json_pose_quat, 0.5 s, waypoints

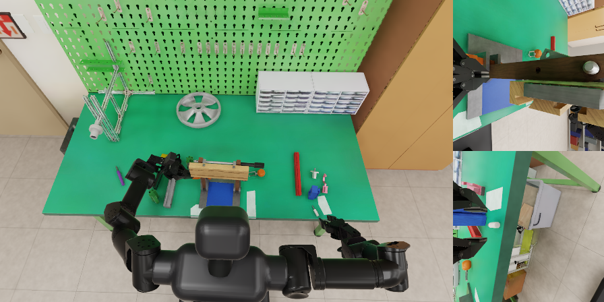R 331 -502 58, 65 26 -71, -36 93 1, 41. L 510 184 139, -3 -87 -50, -100 3 0, 0. Camera -151 -29 1428, 54 2 -84, 4 -100 0
{"right": {"position": [0.331, -0.502, 0.058], "rotation": [0.370, -0.168, 0.911, 0.075], "gripper": 0.041}, "left": {"position": [0.510, 0.184, 0.139], "rotation": [0.360, 0.601, -0.622, 0.349], "gripper": 0.000}}

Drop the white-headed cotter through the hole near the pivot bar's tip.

{"right": {"position": [0.335, -0.501, 0.060], "rotation": [0.375, -0.178, 0.907, 0.075]}}
